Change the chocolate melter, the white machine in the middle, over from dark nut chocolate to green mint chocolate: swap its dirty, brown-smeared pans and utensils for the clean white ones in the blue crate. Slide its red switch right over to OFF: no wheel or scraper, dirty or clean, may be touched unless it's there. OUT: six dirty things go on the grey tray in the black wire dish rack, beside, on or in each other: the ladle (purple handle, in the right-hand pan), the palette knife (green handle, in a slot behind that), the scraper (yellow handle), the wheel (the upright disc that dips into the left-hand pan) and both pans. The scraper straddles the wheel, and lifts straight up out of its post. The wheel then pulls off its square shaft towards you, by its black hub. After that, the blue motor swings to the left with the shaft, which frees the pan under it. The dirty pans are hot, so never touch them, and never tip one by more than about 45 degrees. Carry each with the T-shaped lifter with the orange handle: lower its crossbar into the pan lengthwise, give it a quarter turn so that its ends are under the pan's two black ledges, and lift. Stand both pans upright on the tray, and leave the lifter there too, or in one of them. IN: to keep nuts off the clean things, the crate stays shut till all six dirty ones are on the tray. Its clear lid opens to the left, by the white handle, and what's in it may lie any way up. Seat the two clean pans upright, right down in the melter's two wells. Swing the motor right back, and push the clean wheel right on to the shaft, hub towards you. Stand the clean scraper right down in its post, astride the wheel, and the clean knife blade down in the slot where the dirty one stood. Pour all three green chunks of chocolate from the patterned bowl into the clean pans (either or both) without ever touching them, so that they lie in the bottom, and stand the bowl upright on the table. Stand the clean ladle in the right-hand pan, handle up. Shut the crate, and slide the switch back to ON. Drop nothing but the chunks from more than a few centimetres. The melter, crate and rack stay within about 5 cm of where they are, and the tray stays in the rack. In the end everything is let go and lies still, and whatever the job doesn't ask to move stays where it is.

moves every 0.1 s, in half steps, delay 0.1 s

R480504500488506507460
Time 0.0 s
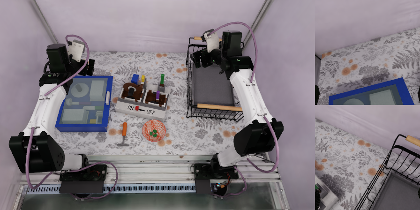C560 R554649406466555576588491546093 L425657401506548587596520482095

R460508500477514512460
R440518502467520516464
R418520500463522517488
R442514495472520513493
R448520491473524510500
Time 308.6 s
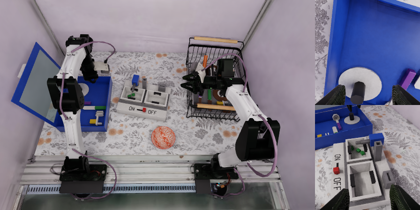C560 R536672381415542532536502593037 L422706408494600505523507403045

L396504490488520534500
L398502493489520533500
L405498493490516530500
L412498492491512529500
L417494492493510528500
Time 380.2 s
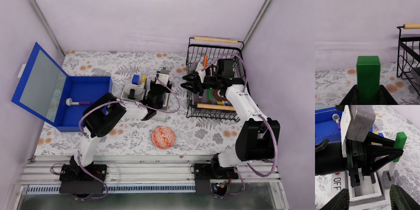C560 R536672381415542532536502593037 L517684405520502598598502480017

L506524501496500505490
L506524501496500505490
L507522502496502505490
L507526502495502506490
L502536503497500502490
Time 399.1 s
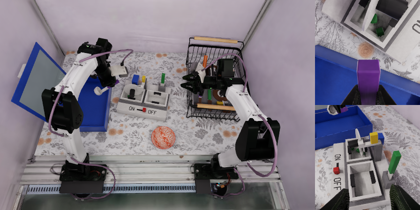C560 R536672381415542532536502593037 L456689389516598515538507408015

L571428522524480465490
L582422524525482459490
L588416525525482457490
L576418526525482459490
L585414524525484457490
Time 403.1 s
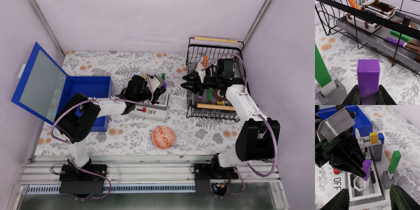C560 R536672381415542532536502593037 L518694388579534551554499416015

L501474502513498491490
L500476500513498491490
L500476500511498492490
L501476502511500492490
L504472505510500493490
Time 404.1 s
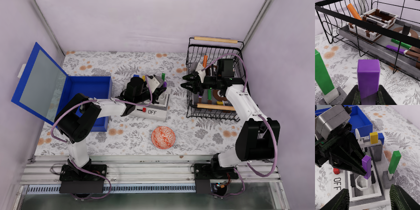C560 R536672381415542532536502593037 L518691388580528553555501417015

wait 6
L497506502
L495514506497498500490
L495520506
L495526504
L498536504
L499544506
L500554507
L500562507
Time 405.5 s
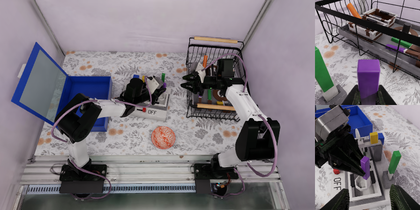C560 R536672381415542532536502593037 L518693387580527553555502417015

L500564507
L500554507
L500544507
L499542506
L501544504
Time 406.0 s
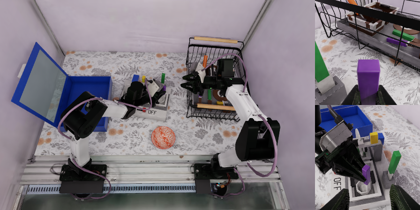C560 R536672381415542532536502593037 L518699387580527553555502417015

L501548504
L499544506
L498538504
L498532504
L500528503
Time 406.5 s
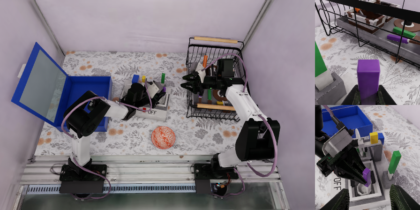C560 R536672381415542532536502593037 L518702388580527553555502417015

L498530504
L498530504
L498528504
L498520501
L500506500
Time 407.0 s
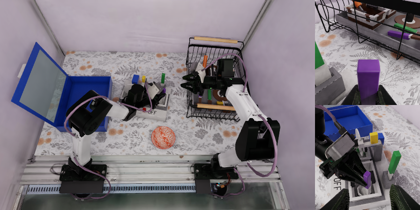C560 R536672381415542532536502593037 L518705388580528553555501417015

L499504498
L499504498
L497504500
L500504500
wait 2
L499504498
hold
L498504501
L500504500498500501530
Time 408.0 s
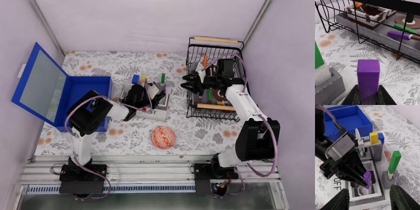C560 R536672381415542532536502593037 L518705388580527553555501417015

L500504500498500501530
L500504500498500501526
hold
hold
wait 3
L475492483
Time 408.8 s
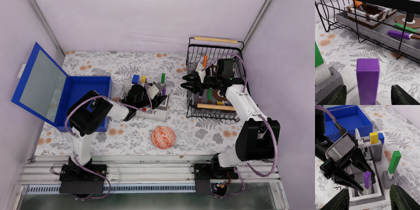C560 R536672381415542532536502593037 L518705388580528553555501417043

L452484468
L452482468
L447448465504500499500
L450424462506500501500
L451432457502502503500
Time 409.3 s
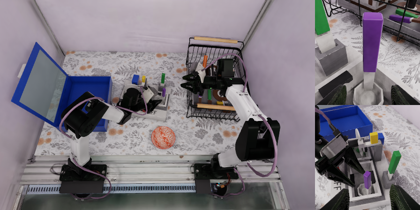C560 R536672381415542532536502593037 L509708382577534553557498418043

L430424465502496509500
L411424476501490514500
L388422496497480520500
L378414513497474520500
L378422530495470521500
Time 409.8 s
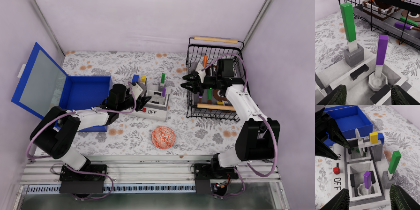C560 R536672381415542532536502593037 L493691379571537560565501424043

L379428542491466522500
L379422544491466522500
L375416540491464519500
L372414532491464519500
L369414524491464519500
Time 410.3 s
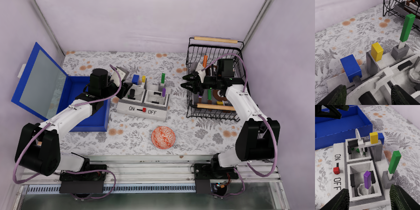C560 R536672381415542532536502593037 L469678390551547572581503441043

L383424514490470517500
L395432503492474516500
L408440496491478514500
L436452490495484511500
L435446489498484511500
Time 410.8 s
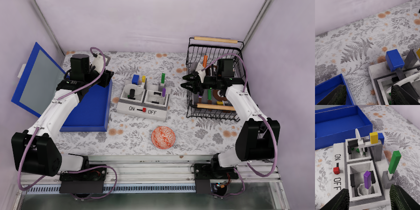C560 R536672381415542532536502593037 L449668394533556576590505458043

L432446488498484511500
L416434487497480512500
L434436491503484510500
L435442486498484511500
L431454481495484511500
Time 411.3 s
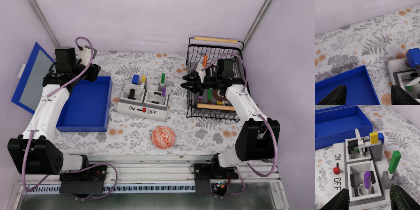C560 R536672381415542532536502593037 L437662393523560577594507467043

L415446478494480512500
L432452485497484510500
L436460480493484510500
L437468475488484511500
L419462470487480512500
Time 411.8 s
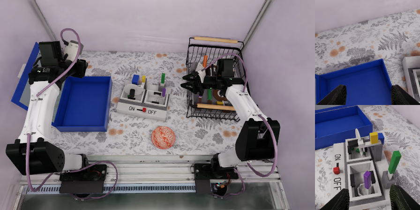C560 R536672381415542532536502593037 L424655391511564576597509478043

L434466474493484510500
L436468467491484512500
L437472462488484511500
L422464458487482512500
L438466466491486512500
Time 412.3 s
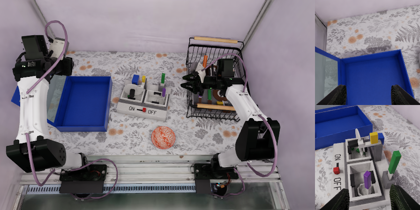C560 R536672381415542532536502593037 L410649386499568573599511491043

L440474459489486513500
L441480454487488512500
L425474446485484513500
L439474458489488513500
L443480453485490513500
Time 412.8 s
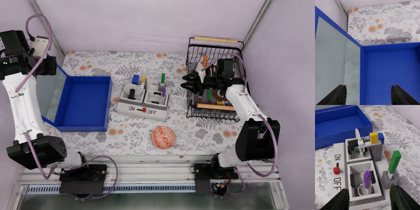C560 R536672381415542532536502593037 L396645380487573568599516502043

L447486447483492515500
L429484438480488517500
L445486449486492515500
L448492446483496517500
L452500448481500519500
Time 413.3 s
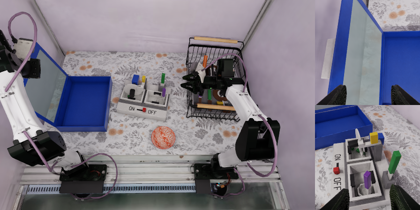C560 R536672381415542532536502593037 L386644372478577560597522507043

L447500447480500520500
L451498454481500519500
L466504463483504517500
L478508469485508513500
L483512473487508512500
